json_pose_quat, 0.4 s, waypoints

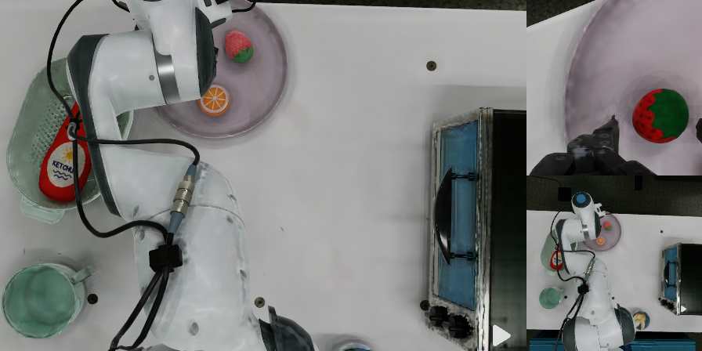R 756 152 21, 0 0 -100, -34 -94 0, 63. Camera 503 21 1061, 4 -2 -100, 2 -100 2
{"arm": {"position": [0.756, 0.152, 0.021], "rotation": [0.002, -0.985, 0.171, -0.002], "gripper": 0.063}}

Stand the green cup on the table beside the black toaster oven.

{"arm": {"position": [0.732, 0.168, 0.110], "rotation": [0.001, -0.985, 0.170, -0.002], "gripper": 0.062}}
